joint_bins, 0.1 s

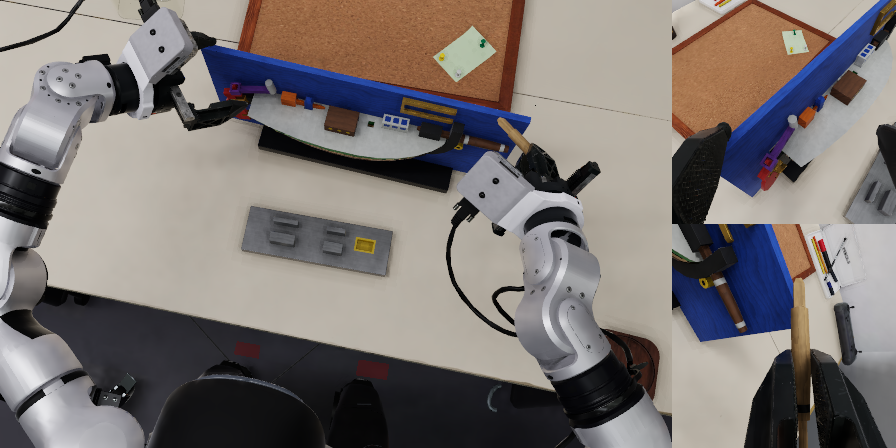R joints -66 -82 40 -21 30 49 24, 387 -204 229, 84 14 -53, 54 -39 75, 10. L joints -83 65 -54 28 -62 36 -48, 414 139 233, 54 -67 -51, -78 -63 1, 81. Camera 82 -54 940, 26 5 -96, 20 -98 0

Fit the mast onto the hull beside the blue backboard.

118 129 139 125 109 114 144 0 128 128 128 127 128 128 128 255
